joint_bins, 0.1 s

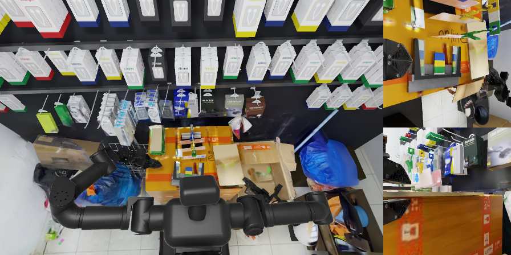R joints 20 -95 59 -110 -138 -7 76, 240 -312 3, 69 72 0, 0 0 -100, 25. L joints -7 110 -26 -127 56 -7 -51, 296 205 131, -4 -76 -65, -100 6 0, 0. Camera -81 25 1275, 48 -1 -88, -1 -100 0

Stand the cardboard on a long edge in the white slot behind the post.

128 128 128 128 128 129 128 0 128 128 128 128 128 128 128 0
